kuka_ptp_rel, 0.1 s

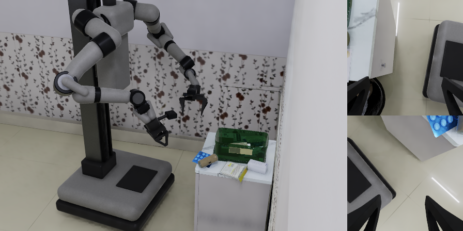R joints 19 66 -16 -139 18 52 -17, 356 -174 104, 28 32 -91, 76 -65 1, 54. L joints 10 60 -23 -127 -5 25 -47, 380 123 104, 12 -56 -82, -98 -20 0, 89. Torso joints 483. Base. Camera 1024 -1635 1091, -34 81 -47, 92 39 0

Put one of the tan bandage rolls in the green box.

R: GRIP(54.0)
SET_base({forward 4.9, left 0.1, turn_left 0.03})
